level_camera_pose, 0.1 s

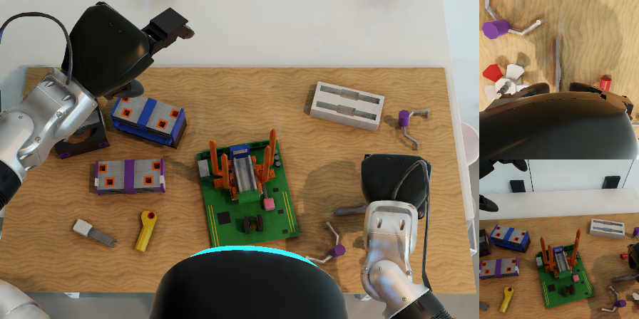R 189 812 274, -1 100 1, -10 -1 99, 20, tips -30 71 134, -28 98 126, -56 40 57. L -96 634 390, 43 82 38, 65 -57 51, 79, tips 11 38 133, 9 130 136, 43 42 57. Camera 859, -1 92 38, 100 1 0
R547703318499600501490499599020t500500500i500500500m500500500 L476658348543582538565443551079t500500500i500500500m500500500

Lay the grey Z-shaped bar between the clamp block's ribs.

R548705319500600501492499600017i500501500 L476659348543582538565443551083i500499500
